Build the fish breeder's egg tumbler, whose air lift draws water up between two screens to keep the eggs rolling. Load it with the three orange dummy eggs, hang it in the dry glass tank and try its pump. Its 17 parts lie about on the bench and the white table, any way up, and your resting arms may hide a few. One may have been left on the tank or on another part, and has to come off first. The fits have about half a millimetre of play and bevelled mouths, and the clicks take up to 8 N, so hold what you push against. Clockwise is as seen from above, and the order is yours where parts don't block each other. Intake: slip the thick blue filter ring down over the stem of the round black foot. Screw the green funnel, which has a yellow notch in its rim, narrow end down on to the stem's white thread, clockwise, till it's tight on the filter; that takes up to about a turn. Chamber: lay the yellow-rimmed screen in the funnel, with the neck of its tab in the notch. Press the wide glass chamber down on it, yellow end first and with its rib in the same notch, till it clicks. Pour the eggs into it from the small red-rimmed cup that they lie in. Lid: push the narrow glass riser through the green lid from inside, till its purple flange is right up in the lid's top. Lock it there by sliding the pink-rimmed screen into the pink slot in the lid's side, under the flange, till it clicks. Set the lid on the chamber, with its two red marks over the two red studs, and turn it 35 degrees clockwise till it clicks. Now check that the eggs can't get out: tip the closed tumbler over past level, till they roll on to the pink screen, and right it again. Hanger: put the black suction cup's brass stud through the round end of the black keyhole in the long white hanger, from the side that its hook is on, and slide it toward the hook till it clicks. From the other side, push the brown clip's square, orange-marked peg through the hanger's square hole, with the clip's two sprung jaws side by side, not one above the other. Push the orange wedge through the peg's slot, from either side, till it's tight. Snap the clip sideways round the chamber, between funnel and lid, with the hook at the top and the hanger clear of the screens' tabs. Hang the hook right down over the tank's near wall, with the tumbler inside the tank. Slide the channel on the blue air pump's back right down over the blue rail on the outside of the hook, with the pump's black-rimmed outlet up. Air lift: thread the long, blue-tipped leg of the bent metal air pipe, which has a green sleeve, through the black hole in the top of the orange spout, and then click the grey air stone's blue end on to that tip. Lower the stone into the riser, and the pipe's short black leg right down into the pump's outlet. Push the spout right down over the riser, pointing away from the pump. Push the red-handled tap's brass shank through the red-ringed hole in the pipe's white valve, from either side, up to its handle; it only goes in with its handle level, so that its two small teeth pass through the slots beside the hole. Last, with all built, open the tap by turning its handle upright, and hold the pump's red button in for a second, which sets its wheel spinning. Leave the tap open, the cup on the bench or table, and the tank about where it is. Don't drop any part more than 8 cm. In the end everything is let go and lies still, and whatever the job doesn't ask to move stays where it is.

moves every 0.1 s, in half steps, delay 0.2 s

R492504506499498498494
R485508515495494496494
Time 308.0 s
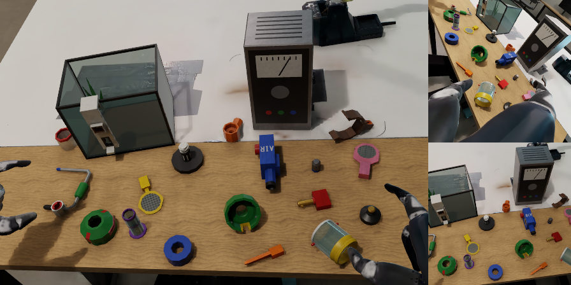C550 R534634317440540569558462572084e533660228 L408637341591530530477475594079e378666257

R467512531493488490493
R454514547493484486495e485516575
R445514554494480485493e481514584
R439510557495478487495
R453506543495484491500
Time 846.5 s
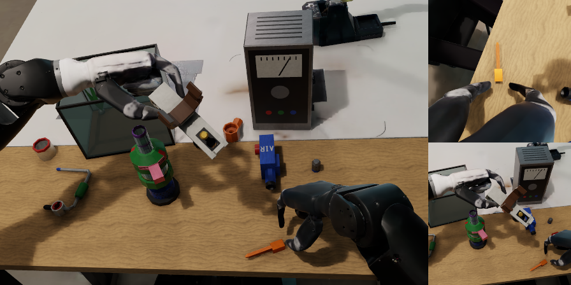C550 R507668335453587486475503597025e560641270 L466613359569539439571475566031e374623333

hold
hold
R497504499
R496508500
R492518497
R489522497
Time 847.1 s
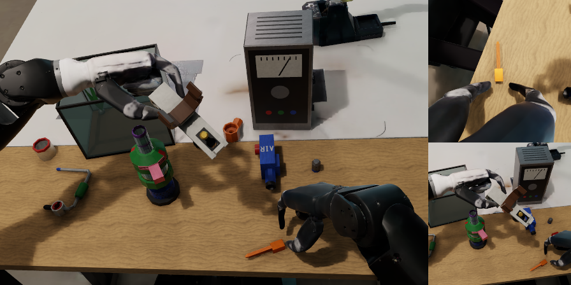C550 R507669335453587485475504597025e559642269 L466613359569539439571475566031e374623333

R491520496
R492516497
R495516498e483518493
R494516497e482518491
R491516496
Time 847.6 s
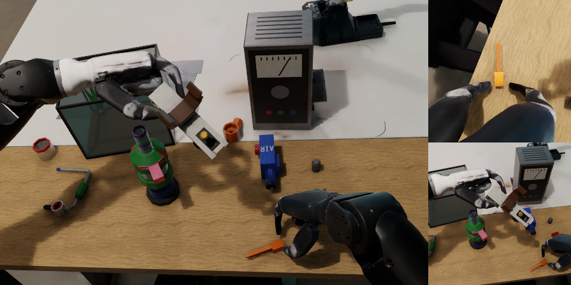C550 R505673335453587485475503597025e557644268 L466613359569539439571475566031e374623333

R492516497
R495514498
R497508499
R497504499
R500502500499500498473
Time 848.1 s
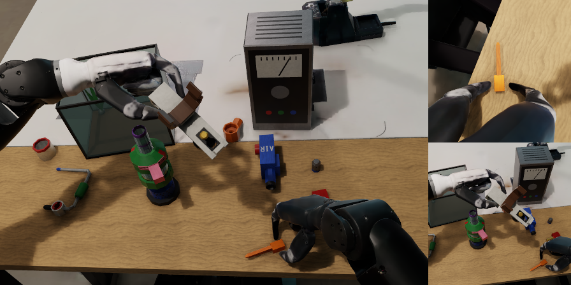C550 R504675334453587485475504597026e555646267 L466613359569539439571475566031e374623333

R500502500499500498473
R498502501502500499492
R499500503502500499492
R500502500500500500492
hold
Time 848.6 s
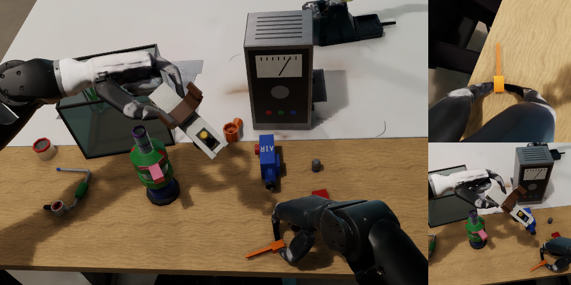C550 R504675334453587485475503597013e555646267 L466613359569539439571475566031e374623333

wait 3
R500492500 L496494493498498496490
R500484500 L493490486495496494490
R501462502501498502492 L484482474486492487490
R501446502502496504492 L478480466478488484490
R507436505505494513492 L473482462476488484490
R509436504505490522492 L471484461475486482490e454516463
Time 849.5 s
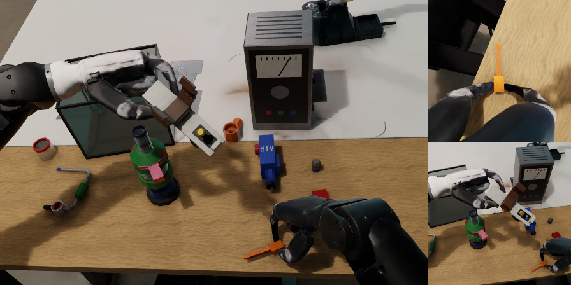C550 R503672333452586483474505596013e556645267 L464608354575529440566475571031e371625330

R515446503503488528492 L472490467474484480490e451514463
R518450504503488532492 L470500473475486482490
R518456504504490534492 L472504476473486483490
R515460503503490535492e523480492 L473504478472486481490e466524457
R509464500499490537492e519482497 L475506482472486481490e465516460
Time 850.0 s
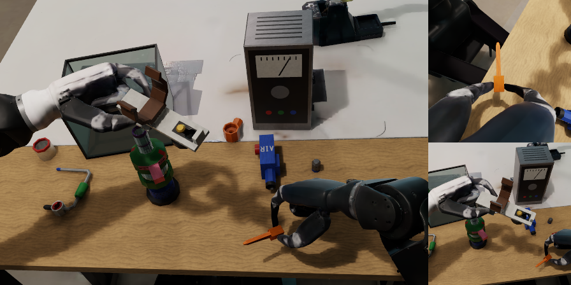C550 R504658333433571477462494592013e560642267 L458604347585502447552482583031e362631322

R510466502499490532492 L475510486473486483490
R504464503500492534492 L476514488474486480490
R498462505499492537492 L477516490473486478490e477522456
R495466503497492538492 L478520493471486479490e475514461
R493466504496494536492 L478524498471486484490
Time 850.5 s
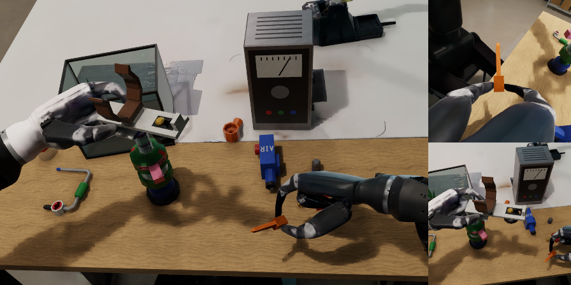C550 R506651332416545469458483589013e561641267 L452603345589474461538493592031e357637312

R490466503496494536492 L479526502472486481490
R490466503496494536492 L480526504473486478490
R488466502495494537492 L481530508470486477490e496524462
R488466502493494538492 L481532510470486477490e497522463
R486468503493496538492 L482540514472486481490
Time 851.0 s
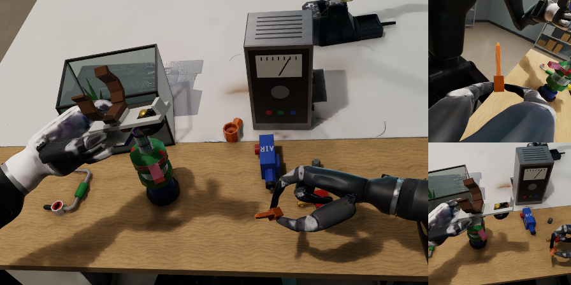C550 R505644332408514463461475588013e556644269 L447608346586452481526510596031e356643302

R486468503490496537492 L482546521471484479490
R484470499488496538492 L484548526473486478490
R482472500487496536492 L486550530474488480490
R481474499485496535492 L490538523481490485490
R483474498485498535492 L494526514488494490490
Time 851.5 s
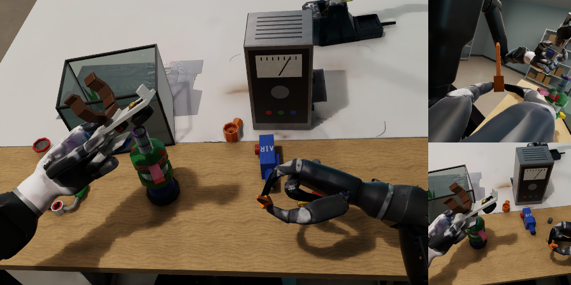C550 R501638333410481460466472590013e549649270 L443617352578437503518527595031e358650295

R483476498482498534492 L498512505493498495490
R481476499480498535492 L500506500
R481476499480498535492
R480476497479498534492
R478476496478496532492
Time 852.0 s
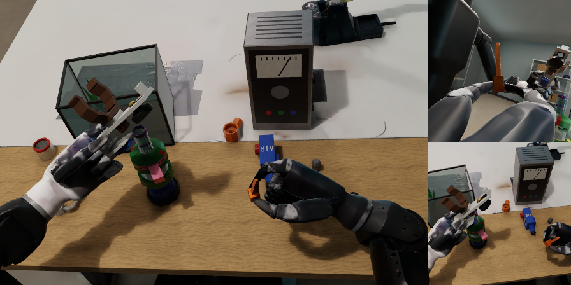C550 R498634333420452464471478593012e543654269 L443620355576435509516531594031e360652293

R478476496478496532492
R478476496476496531492
R477478494473496530492
R476480492472496528492
R476480492474496527492
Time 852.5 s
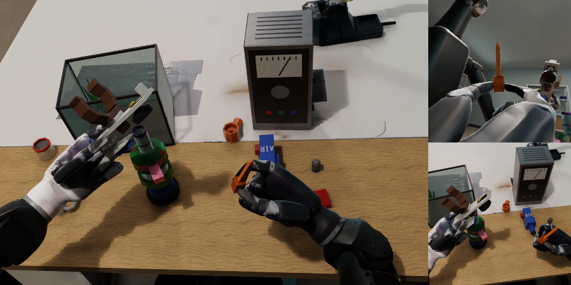C550 R492628333438425477473493596012e534659263 L443621354575435509516532593031e360652292

R476480492474494527492
R475480495471494527492
R474480493470492525492
R474480493469492523492
R474480493468492521492
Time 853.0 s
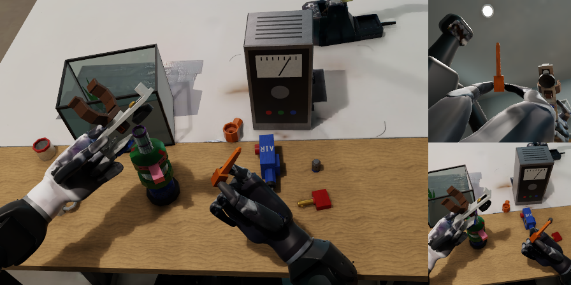C550 R485625333457410498468513594012e526663255 L443621354575435509517532593031e360652292

R473480492468490521492e498502474
R471480493470490520492e510500481
R471482493470488516492
R475480495469488514492
R472482494469488514492
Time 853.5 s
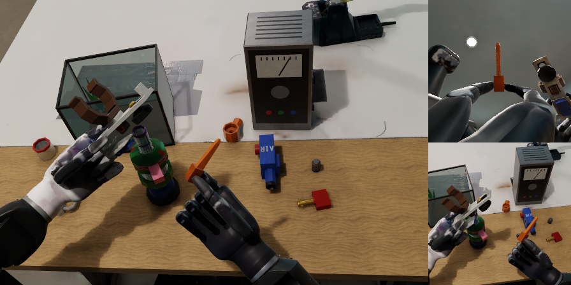C550 R478622333471407521458532585012e523665250 L443621354575435509517532593031e360652292

R469480493469486514492e518496504
R469480493471484513492e533492515
R470482495472482508492
R472478499473484509492
R470476498473482509492
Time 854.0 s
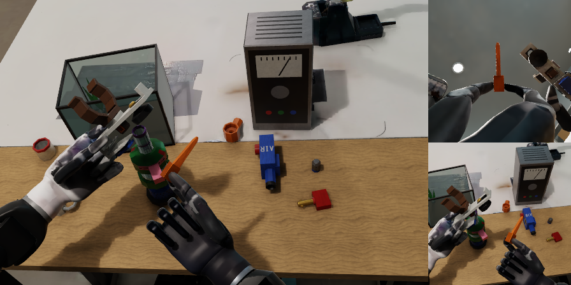C550 R469620332477416549443552563012e524664250 L443621354575435509517532593031e360652292

R468476499473482509492e511494537
R468476499472480508492e512492544
R465476498473478505492
R466476500476478506492
R462476502477478508492
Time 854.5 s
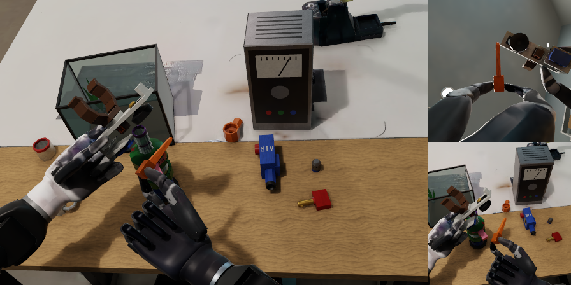C550 R461618332473432568431563536012e524664256 L443621354575435509517532593031e360652292

R476480501488486504492
R480482501493488504492
R479490502486486503492
R477488503488486502492
R483484502495490503492
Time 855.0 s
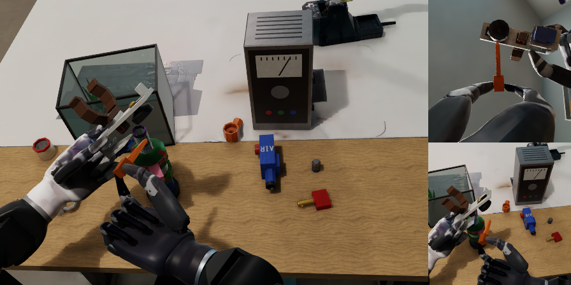C550 R454617332464443574425565514012e522662264 L443621354575435509517532593031e360652292

R486488503495492503492
R487492505492492502492
R488492507492492502492
R488490507492492502492
R490490507494494501492
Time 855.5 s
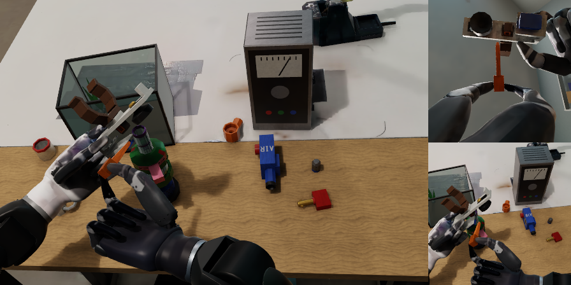C550 R450616332458449575424565502012e521661269 L443621354575435509517532593031e360652292

R496490505
R501492502
R503494501
R503494501
R503492501
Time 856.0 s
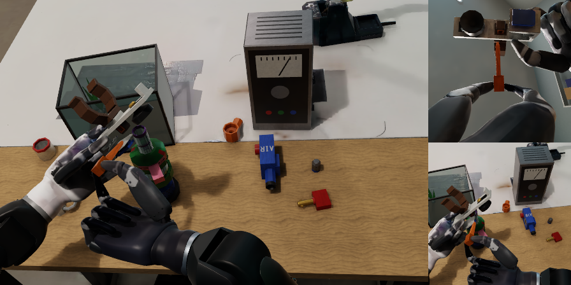C550 R448616333456451575424565498012e521660272 L443621354575435509517532593031e360652292

R503492501
R503496501
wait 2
R498500505498498501492
R498500513 L500500500
R498502517498498501492 L498498501
R498502513 L498498501502500499490
R499502512
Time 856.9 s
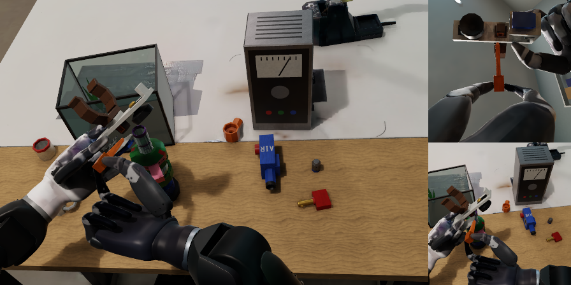C550 R448616335456452576423564496012e521660273 L443621354575435509517532593031e360652292

R502500512
R502500508e512494510
Re510496506
hold
hold
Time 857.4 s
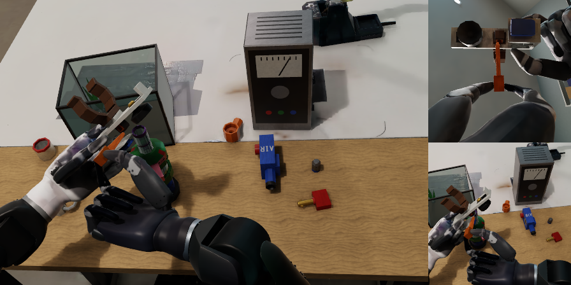C550 R448616337456451575423564496012e522659275 L443620354575434509517532593031e360652292

hold
R500500500503492501492
R498498501505486502492
R499496503507486501492
R500494504510486502492
R502496504507492501492
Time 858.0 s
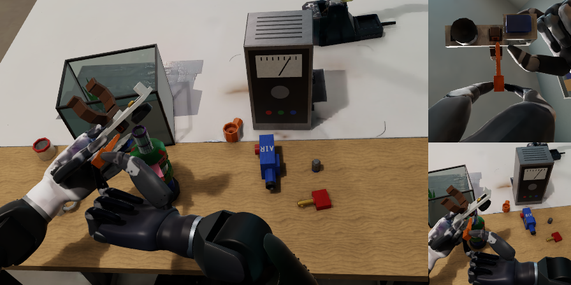C550 R448616337450450571423563491012e524658276 L443620354575434508517531593031e360652292

R505500504
hold
hold
hold
R502500504
R501502506
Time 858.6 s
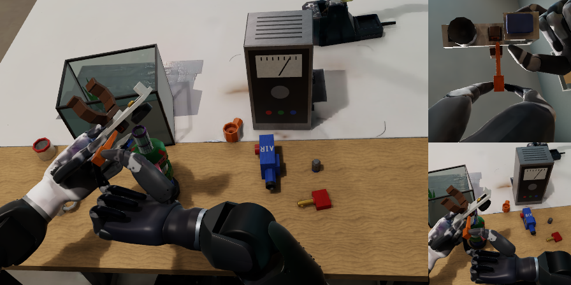C550 R448616337448447567423563490012e526656278 L443620354575434508517531593031e360652292

R503504510499500498492
R504502512
R504502512
R502504512
R502502512
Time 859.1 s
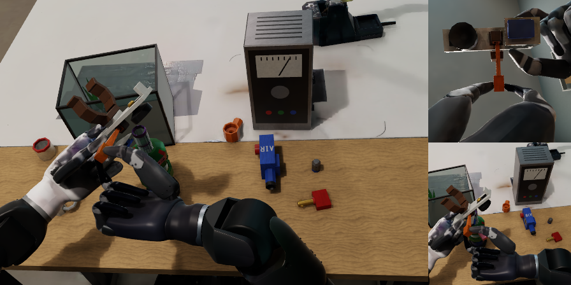C550 R448616339448448567423563490012e527655279 L443620354575434509517531593031e360652292

R502502512
R503502510
R501502506
hold
hold
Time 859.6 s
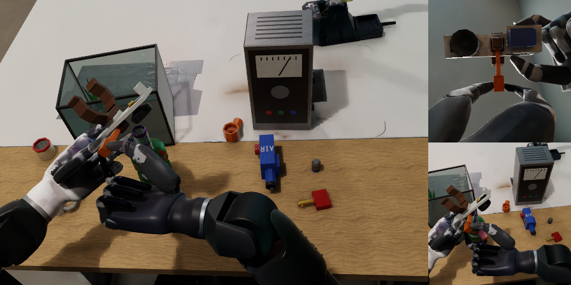C550 R449617342448448567423564490012e527655280 L442621354575434509517532593031e360652292

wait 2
R501500502
R500500504
R502502508499500498492
R502504512498500496492
R501504511
R502502508
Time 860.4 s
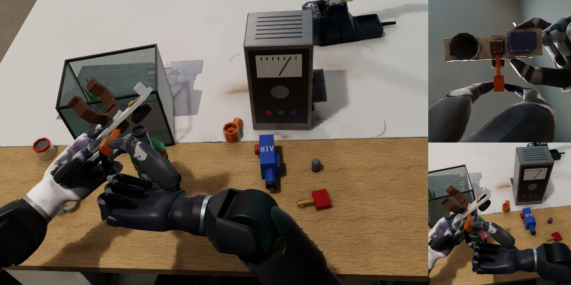C550 R449617343447448568424564489012e527654281 L442621354575434509517532593031e360652292

R502500504
hold
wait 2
R502500504496500500492
R501500506492502502492
R500502509492504502492 L502500499
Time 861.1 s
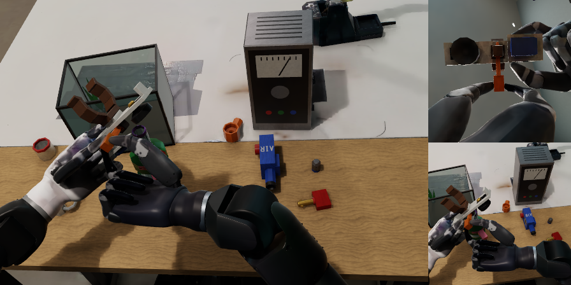C550 R449617344447449568424564488012e527654282 L442621354575434509517531593031e360652292

R500504509492506502492 L503498496
R504504507494504501492 L503496496502502499490
R503504505 L503494494
R503506505e485508492 L504496495
R503506505e485508492 L503498496
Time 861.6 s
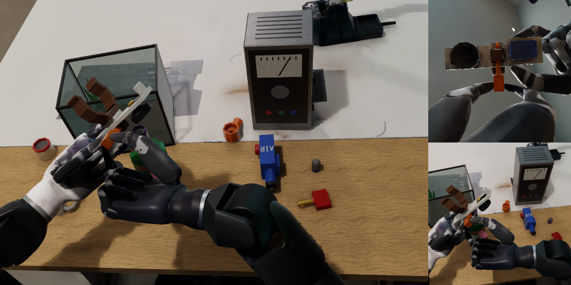C550 R449617345449451571423563488012e526654282 L443620354575434509517531594031e361653292

R503504505 L503498496
R502506504 L503498496
R503506505 L503498496
R502506504 L503498496
R502506504 L503498496
R502504504 L503498496
R502504504 L503498496
R502504504
R502504504
R502502504
hold
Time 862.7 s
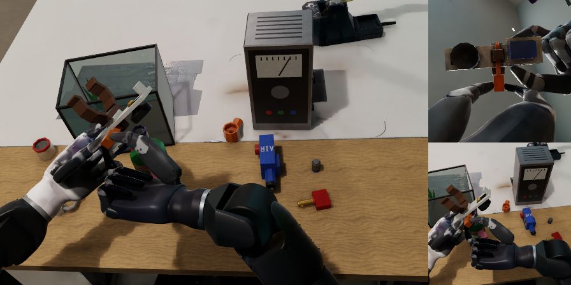C550 R449617345449451571423562487012e525655282 L443620354575434509517531594031e361653292

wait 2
R501502502497502499516
R501502502497502499516
R501502502500500500508
R491492487503494501500 L494508510
R491492487 L495510512
R493492490 L496508509
R494494492 L497506506
